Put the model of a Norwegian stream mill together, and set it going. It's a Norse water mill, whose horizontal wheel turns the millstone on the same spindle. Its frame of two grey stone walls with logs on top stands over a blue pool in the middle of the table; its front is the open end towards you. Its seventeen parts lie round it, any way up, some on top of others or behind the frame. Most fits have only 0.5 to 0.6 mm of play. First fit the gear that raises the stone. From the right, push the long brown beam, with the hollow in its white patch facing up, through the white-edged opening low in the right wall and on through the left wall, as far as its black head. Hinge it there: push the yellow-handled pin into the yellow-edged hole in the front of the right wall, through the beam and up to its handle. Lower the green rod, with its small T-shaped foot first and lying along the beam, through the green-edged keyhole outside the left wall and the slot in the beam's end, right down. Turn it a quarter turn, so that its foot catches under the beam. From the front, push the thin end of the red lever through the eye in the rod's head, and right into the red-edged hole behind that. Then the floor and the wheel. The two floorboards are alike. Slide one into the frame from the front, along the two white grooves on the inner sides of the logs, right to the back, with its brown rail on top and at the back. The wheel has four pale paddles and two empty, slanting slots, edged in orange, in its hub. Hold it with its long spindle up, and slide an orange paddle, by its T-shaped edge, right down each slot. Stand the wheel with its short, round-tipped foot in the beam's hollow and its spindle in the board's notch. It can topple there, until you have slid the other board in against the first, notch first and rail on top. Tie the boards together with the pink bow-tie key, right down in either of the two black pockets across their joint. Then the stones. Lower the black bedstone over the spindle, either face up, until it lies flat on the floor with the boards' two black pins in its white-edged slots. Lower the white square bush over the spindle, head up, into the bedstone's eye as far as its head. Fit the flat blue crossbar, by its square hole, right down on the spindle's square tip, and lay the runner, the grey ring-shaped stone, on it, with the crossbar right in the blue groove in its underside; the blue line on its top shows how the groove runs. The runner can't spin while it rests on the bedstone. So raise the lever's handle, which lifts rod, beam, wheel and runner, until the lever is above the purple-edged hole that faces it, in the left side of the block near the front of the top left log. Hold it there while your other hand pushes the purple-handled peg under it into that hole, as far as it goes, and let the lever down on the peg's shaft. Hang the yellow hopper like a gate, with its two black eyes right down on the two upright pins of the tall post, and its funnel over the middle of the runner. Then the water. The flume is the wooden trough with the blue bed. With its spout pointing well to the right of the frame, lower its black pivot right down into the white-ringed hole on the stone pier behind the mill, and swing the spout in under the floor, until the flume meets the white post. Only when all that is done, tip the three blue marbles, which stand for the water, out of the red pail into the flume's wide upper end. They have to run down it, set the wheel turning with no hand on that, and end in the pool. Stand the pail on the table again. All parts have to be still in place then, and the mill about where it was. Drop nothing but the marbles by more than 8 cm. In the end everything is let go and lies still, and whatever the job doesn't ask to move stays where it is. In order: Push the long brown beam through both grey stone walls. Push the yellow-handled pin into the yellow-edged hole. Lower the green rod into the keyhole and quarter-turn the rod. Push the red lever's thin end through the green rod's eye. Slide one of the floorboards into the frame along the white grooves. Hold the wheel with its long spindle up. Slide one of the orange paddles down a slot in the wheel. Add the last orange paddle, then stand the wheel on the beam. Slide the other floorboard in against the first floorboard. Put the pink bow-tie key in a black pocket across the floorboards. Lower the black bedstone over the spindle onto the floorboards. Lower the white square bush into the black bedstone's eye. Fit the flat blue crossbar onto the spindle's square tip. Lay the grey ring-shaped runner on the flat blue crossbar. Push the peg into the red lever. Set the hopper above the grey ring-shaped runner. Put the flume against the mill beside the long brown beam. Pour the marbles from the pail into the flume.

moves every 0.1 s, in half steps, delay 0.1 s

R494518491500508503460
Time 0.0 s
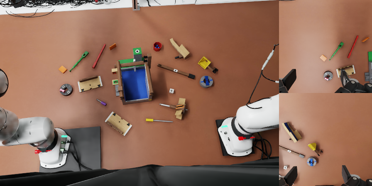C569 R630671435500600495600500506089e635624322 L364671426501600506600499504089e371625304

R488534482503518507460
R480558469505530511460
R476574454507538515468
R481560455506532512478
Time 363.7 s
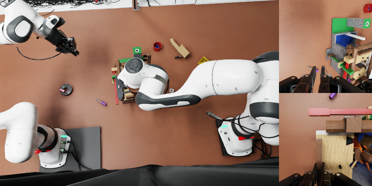C569 R493748337501600500484501599011e597632304 L411727392552584483586450512015e319644298

R496504519
R497504518
R497504518
R497504518
R497504518
R497504518
R497504518
R497504518
R497504518
R497504518
R497504518
R497504518
R497504518
R497504515
R498504513507502500490
R498506510509502501490
R497506508509502501490
R499506504509502501490
R500508497509502501490
R499506494506502502490
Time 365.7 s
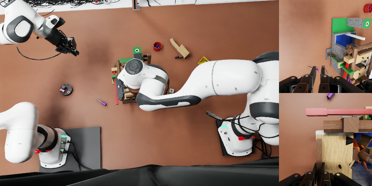C569 R493748338501600502485498599011e597632304 L411727392552584483586450512015e319644298

R500506490
R501504488500500500490
R501502488497500500490
R502502490496500499490
R501500491493498500490
R500502493496500499490
R500504493498500499490
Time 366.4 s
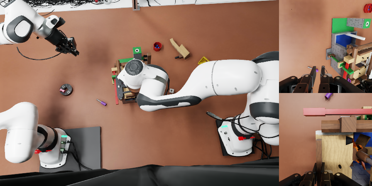C569 R493748339500600504485497599011e597632304 L411727392552584483586450512015e319644298

R501504496500500500490
R500506497504502501490
R500506497503502500490
R498504499500500500490
R500502500496500499490
hold
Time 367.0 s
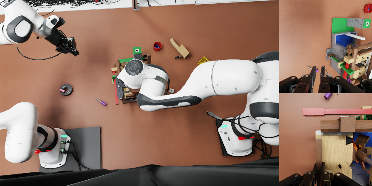C569 R493749339500600504485496599011e597632304 L411727392552584483586450512015e319644298

hold
hold
hold
hold
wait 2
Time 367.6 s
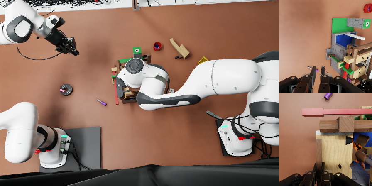C569 R493748340500600503485497599011e597632304 L411727392552584483586450512015e319644298

hold
R501502496
R501502496
R501502496
R501502498
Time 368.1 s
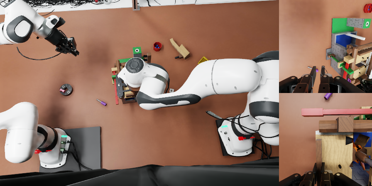C569 R493748340500600502485498599011e597632305 L411727392552584483586450512015e319644298

R499502502
R498502506
R498502510
R497502515
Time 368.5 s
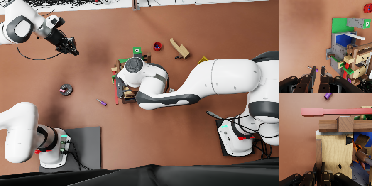C569 R493748340500600502485498599011e596632305 L411727392552584483586450512015e319644298

R496502519498500499490
R495502524
R494502530
R495502531
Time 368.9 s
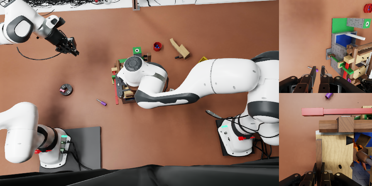C569 R493748340501600500485500599011e596632305 L411727392552584483586450512015e319644298

R495502531
R495502531
R495502531
R494502530
R495502531
R495502531
R495502531
R494502530
R494502530
R495502528
R495502528
R495502528
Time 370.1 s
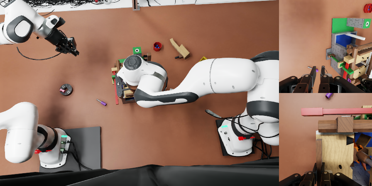C569 R493748341502600499485501599011e595632305 L411727392552584483586450512015e319644298

R497502522
R498502510
hold
R500502493
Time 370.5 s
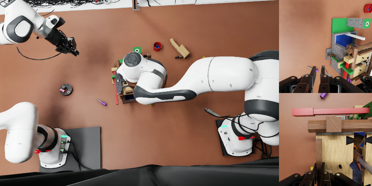C569 R492749345501600500486500599011e594633306 L411727392552584483586450512015e319644298

R501502491
R501502491
R501502491
R501500491
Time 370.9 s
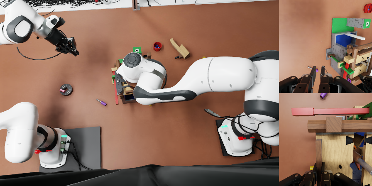C569 R492749345502600501485499599011e594633306 L411727392552584483586450512015e319644298

R501500491
R501500491
R501500491
R500500493
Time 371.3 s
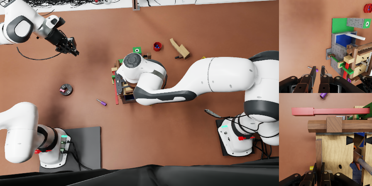C569 R492749345501600502485499599011e594633306 L411727392552584483586450512015e319644298

R500500493
R501500496
R499500502
R499500509
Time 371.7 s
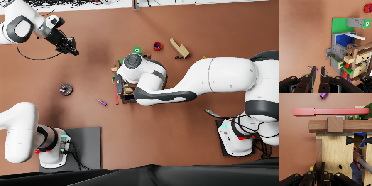C569 R492749344501600502485498599011e594633305 L411727392552584483586450512015e319644298

R498500513
R496500519
R497500525
R495500531
R495500535
R493500537
R495500538496498499490
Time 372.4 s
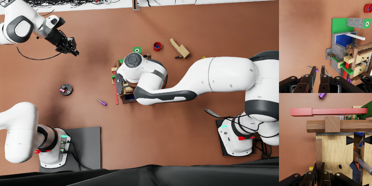C569 R492749346500600502486498599011e594633306 L411727392552584483586450512015e319644298

R495500538
R494500540
R494500540
R495500538
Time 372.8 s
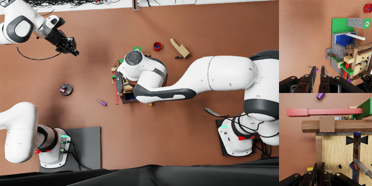C569 R492749348499600502486498599011e594633306 L411727392552584483586450512015e319644298

R494500533
R496500527
R497500522
R498500520
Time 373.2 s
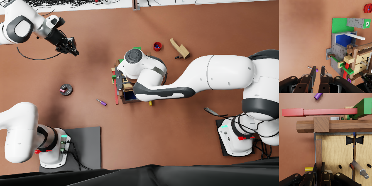C569 R491749350499600502486498599011e593634307 L411727392552584483586450512015e319644298

R496500519
R496500519
R498500516
R499500509
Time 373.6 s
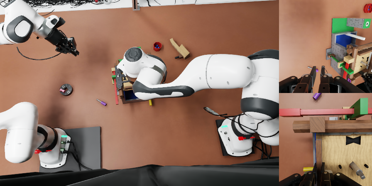C569 R491749351499600501485499599011e593634307 L411727392552584483586450512015e319644298

R498500506
R498500506
R498500506
R498500506
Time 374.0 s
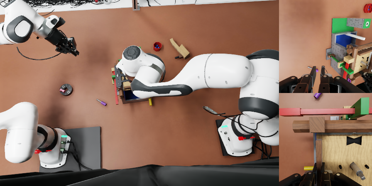C569 R491749351501600499485501599011e592635308 L411727392552584483586450512015e319644298

R498500506
R498500506
R498500506
R498500506
R498500506
R499500504 L487514491501504506533
R500500500 L473526479505508511533
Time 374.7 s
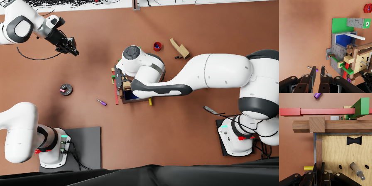C569 R491749351501600499485501599011e592635308 L411727392552584483586450512017e319644298

R500500500502500501514 L453544467505516518530
R500500500502500501511 L435554457507520522521
R500500500502500501510 L441548463507518522512
R499488494 L437550461505520523500
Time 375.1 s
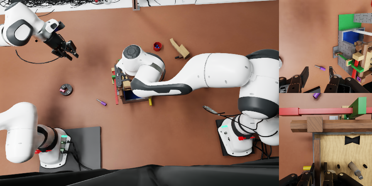C569 R491748352501600499485501599022e592635308 L405732387546587482589454506047e319643295

R498476489 L434554458506522526500
R499464492 L427560454505524528500
R500464490 L442550464504520522500
R501450491 L441552463504520522500
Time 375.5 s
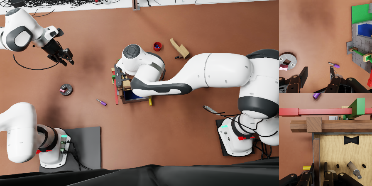C569 R491748353501600499485501599022e592635308 L397739381536591480593463497049e319643291

R504438491 L436556462504524525500e527476480
R506428492502504501500 L430564458505526528500e531474480
R507436490 L439552465503522524500
R523434495498510503500 L442558464502522526500
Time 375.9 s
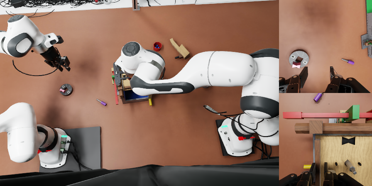C569 R490742353500600500484500599022e594634308 L389746375525595479595472487049e320641288

R542438493494514505500 L441564466502522526500
R556438490491518506500 L438572463502526528500
R556450483490516503500 L449560471502520521500
R574456486488518504500 L456564476502520521500
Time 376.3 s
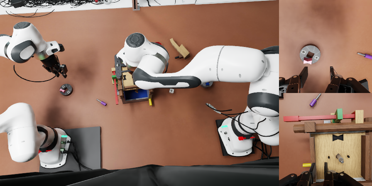C569 R491733357496600500489499599022e599631309 L382754369512596477596483477049e323639287

R586462492487522505500 L459572481503520520500
R599464499484524508500 L459582481502522521500
R586472492487520508500 L468568487503520517500
R585476494486522510500 L476562493501518516500
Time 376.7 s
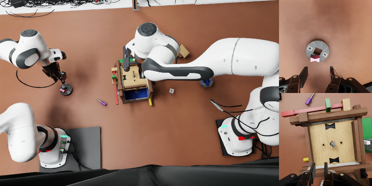C569 R500728362493600497498503600022e607627311 L377763364502597476595490469049e326636288

R583480497485522511500 L481558499501518516500e563468547
R587484505484524513500 L483560500503518517500e571468552
R569488500485520514500 L482550502502516514500
R567490503485522514500 L484536506504512512500
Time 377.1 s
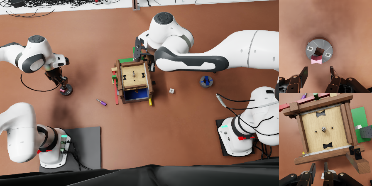C569 R512724368489599493507508599022e617624312 L375770362495597475593495462049e332634293

R567492506482522515500 L486522510503508510500
R571494514481522516500 L486514512504506505500
R557496506485518514500 L489510512505504503500
R556498510485516514500 L491508513
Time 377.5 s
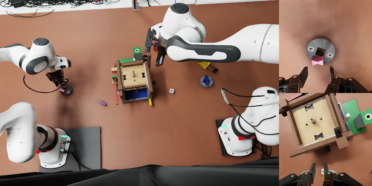C569 R522723375483598489518514597022e625623313 L374773361491596475592498460049e336632296

R554500514484518516500 L492508511
R559502524481520516500 L494506508
R548502515485516514500 L497506505
R546502518484516513500
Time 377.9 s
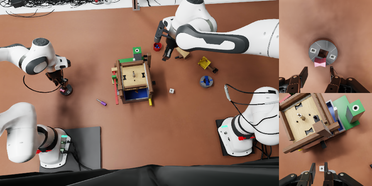C569 R531723383477596485527520594022e630623314 L373773363490597477591499459049e337632296

R545502520481516513500
R549504527481518513500
R542506517481514509500
R539510520480514508500
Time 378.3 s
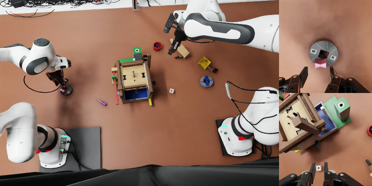C569 R539722392470594483534527590022e632623315 L373774363489597477591500459049e337631296

R536512525479514509500
R537514541477516508500
R527510534481512506500
R521510539481512506500
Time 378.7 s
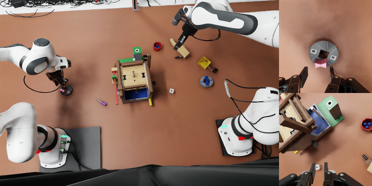C569 R547724400464591479541535584022e631623317 L373774363489597477591500459049e338631296

R513510536481512506500
R509512536479510505500
R507512535482510505500
R499510522486506502500
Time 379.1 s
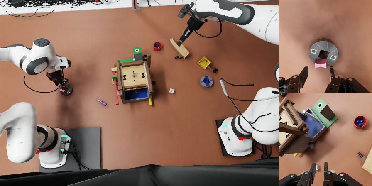C569 R552725408459588476545542578022e625624321 L373774363489597477591500459049e338631296

R499508512486504502500
R499504502486504502500
R502502497488504504500 Le488506499
R503500495488504504500 Le487506501
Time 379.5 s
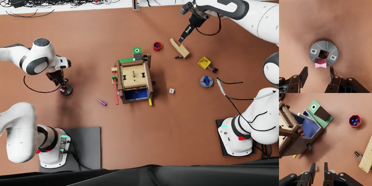C569 R554726413458587474548545575022e620626324 L373774363489597477591500459049e338631296

R503498492489502505500
R501498491489502505500 L504498498
R500498493489502505500 L504498498
R495498489489502505500 L504498498
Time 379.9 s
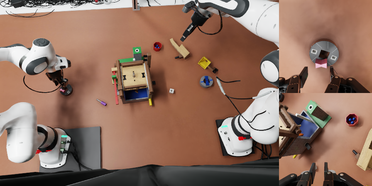C569 R557727415457586474550547573022e619627325 L373774363490597477591500458049e337632296

R492498487489502505500
R488498482490500503500
R487498481492498504500 L498498496
R485498480493498503500 L498498496
